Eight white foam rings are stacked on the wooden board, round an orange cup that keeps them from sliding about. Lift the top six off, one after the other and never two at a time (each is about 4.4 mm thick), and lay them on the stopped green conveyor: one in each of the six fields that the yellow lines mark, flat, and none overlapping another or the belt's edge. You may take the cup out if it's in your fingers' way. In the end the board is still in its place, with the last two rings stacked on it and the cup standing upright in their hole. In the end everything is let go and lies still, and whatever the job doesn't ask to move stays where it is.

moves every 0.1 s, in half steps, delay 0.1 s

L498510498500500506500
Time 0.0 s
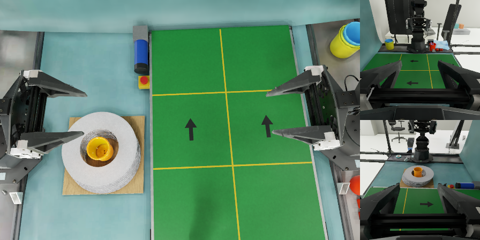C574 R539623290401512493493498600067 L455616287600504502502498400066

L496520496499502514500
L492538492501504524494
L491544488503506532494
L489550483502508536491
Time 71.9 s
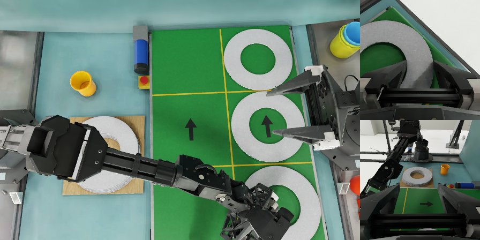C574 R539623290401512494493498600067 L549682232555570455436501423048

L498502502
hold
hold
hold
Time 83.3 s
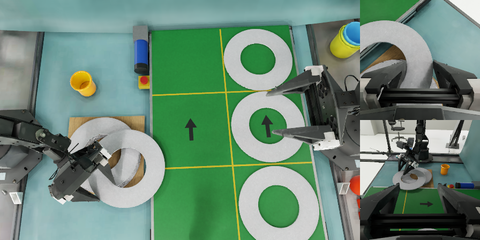C574 R539623290401512494493498600067 L454679254550573452431500428048

L586486458500512496490
L586484456500512494490
L584484456500514494490
L584482454500514494490
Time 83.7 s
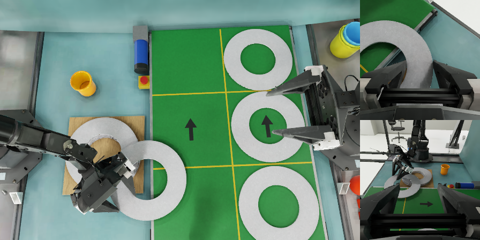C574 R539623290401512494493498600067 L467679247546573449426500433048

L586480454500512494490
L584480454500512494490
L560480467498510494490
L553478470498508494490
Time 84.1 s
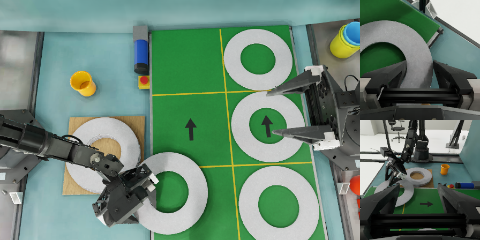C574 R539623290401512494493498600067 L478679241542573447422499438048

L553476470498506494490
L555476470500506492490
L549476472500506492490
L543474476498506492490
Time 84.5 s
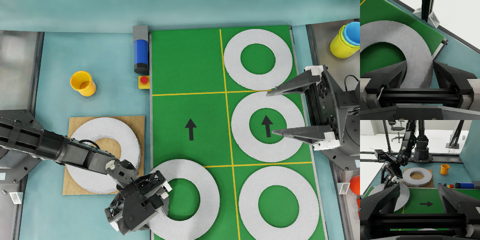C574 R539623290401512494493498600067 L485679238540574445420499440048

L535474482498504492490
L531472483498502492490
L531474483498502494490
L531472483498502494490
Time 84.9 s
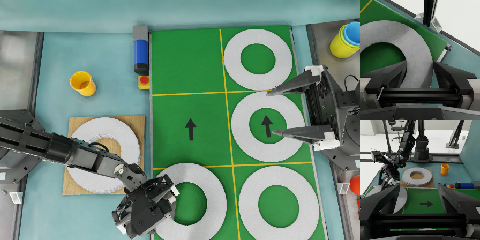C574 R539623290401512494493498600067 L488679236539573444419499442048

L531472483498502492490
L531472483498502492490
L527472485498502492490
L523472489498502492490
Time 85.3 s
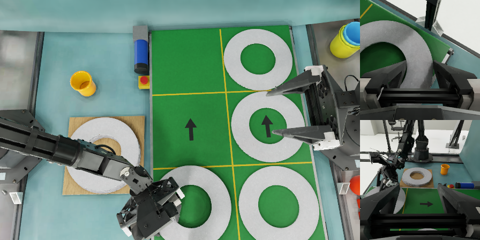C574 R539623290401512494493498600067 L490679235538573444418499443048

L518472491498500494490
L518472491498500492490
L518472491498500492490
L516472491498498492490
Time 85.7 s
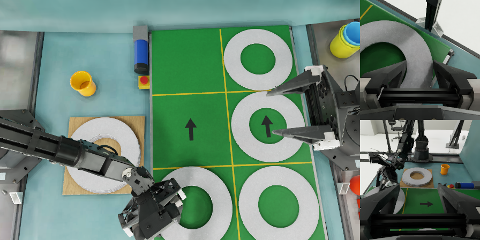C574 R539623290401512494493498600067 L491679234538573443418499443048

L512476495498498494490
L508478494
L508482498
L506484498
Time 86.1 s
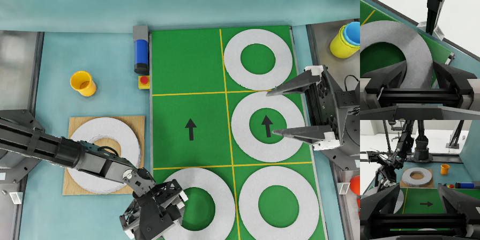C574 R539623290401512494493498600067 L492677234539572443418500443048

L502490500
L502494500
hold
hold
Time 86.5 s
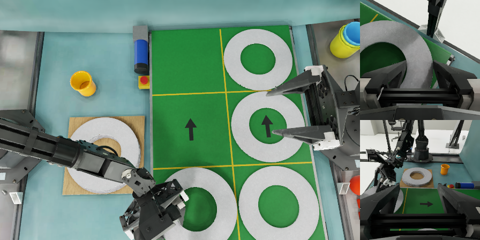C574 R539623290401512494493498600067 L493676233540572443418501443048

hold
L500512500
L498520500
L498522500
L494530500
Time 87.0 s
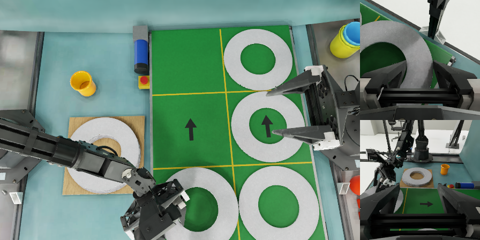C574 R539623290401512494493498600067 L494675233542570443418502442048

L492538502
L490542502502502506490
L490536502502502506490
L488536501502502506490
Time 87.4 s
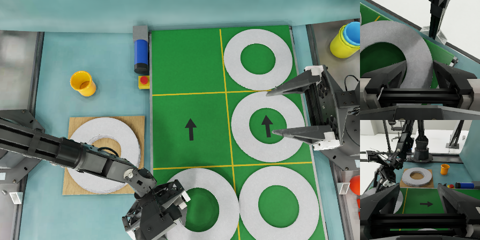C574 R539623290401512494493498600067 L494678233542570443418502443048

L488538503502502506490
L488536503502500506490
L488532503504500506490
L488530503504500506490
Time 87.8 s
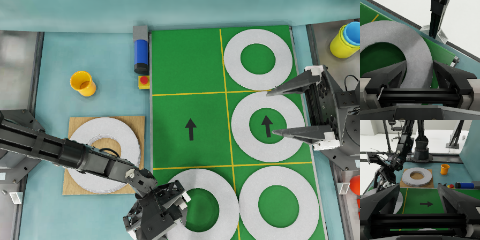C574 R539623290401512494493498600067 L494679233543570443418503442048

L486530503504502506490
L484530503502502506490
L484528501502502506490
L488520501
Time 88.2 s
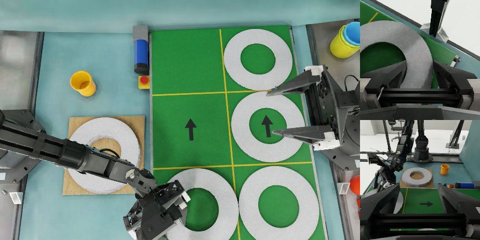C574 R539623290401512494493498600067 L494681233542571443418502443048

L492512502
L496506500
L498504500
L498504500
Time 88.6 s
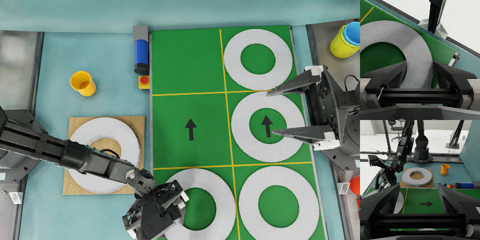C574 R539623290401512494493498600067 L493682233541572443418501443048

hold
hold
hold
L500500500500500500514
L500500500500500500511
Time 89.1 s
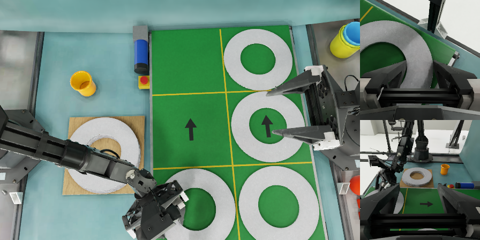C574 R539623290401512494493498600067 L493682233540572443418501443050

L500500500500500500507
hold
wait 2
L500486500
L500474500
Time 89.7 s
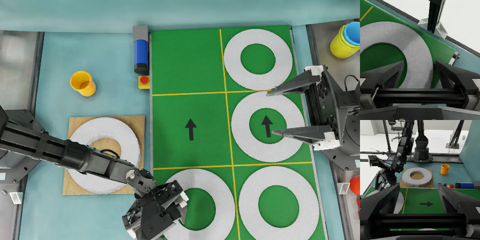C574 R539623290401512494493498600067 L492683233540572443418501443058

L502462500
L506450498
L488450509498496494500
L471456521498492494500
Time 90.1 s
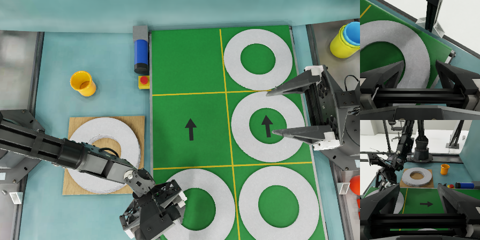C574 R539623290401512494493498600067 L491679234539573444418500443058

L450468534498488496500
L440480541500486496500
L436484547500484496500
L460488536498486496500
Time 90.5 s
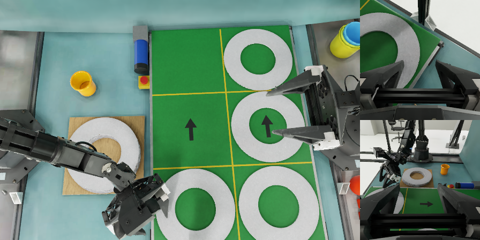C574 R539623290401512494493498600067 L479677238542573446421500439058

L460488538498484496500
L448492542498484498500
L438492549500482498500
L456494538500486498500
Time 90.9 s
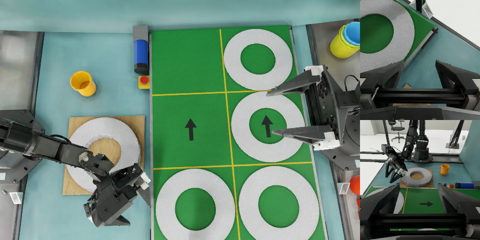C574 R539623290401512494493498600067 L470677244546572449425501434058

L454496538500484498500
L444498542500484498500
L434498549498482500500
L454500538498484500500
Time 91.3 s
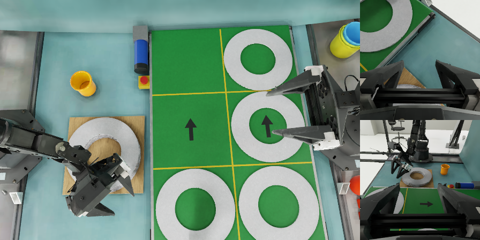C574 R539623290401512494493498600067 L460676250550572452430501428058

L452502538500484500500
L442504539500484500500
L432506547500482500500
L450506538500486500500
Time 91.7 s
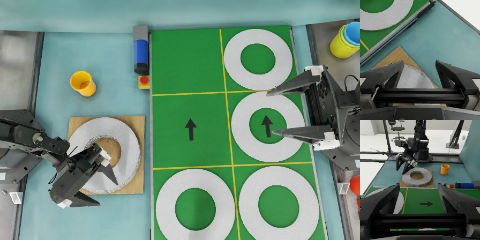C574 R539623290401512494493498600067 L450676256555571456436501423058

L454514534500490502500
L457520530500492502500
L457520530500494502500
L461518524498494502500
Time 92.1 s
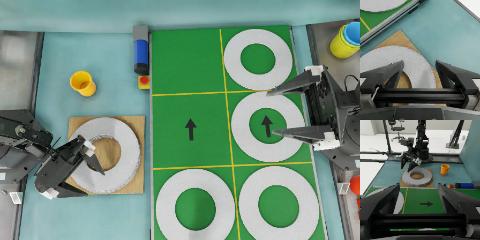C574 R539623290401512494493498600067 L442679261556571459439502421058

L467516521
L477512515
L481512511
L483512511
